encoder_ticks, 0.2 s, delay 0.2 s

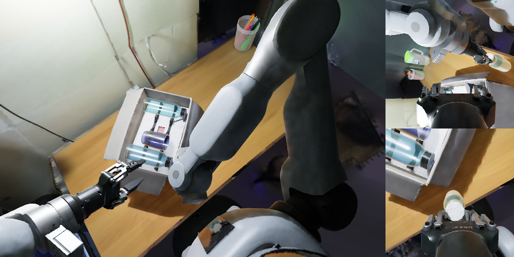R joints -119 -75 90 133 -136 31 46, 216 -32 205, 1 0 -100, -50 -86 0, 44. L joints 87 18 -68 -128 -41 -19 51, 311 50 434, 8 -77 -64, -39 56 -73, 57. Camera 147 11 963, 30 -25 -92, -63 -77 0
694,1200,3069,3567,503,2405,2573,44,3042,2254,1271,597,1587,1830,2628,57

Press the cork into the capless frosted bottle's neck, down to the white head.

690,1188,3056,3566,506,2403,2555,0,3042,2254,1271,597,1587,1830,2628,57
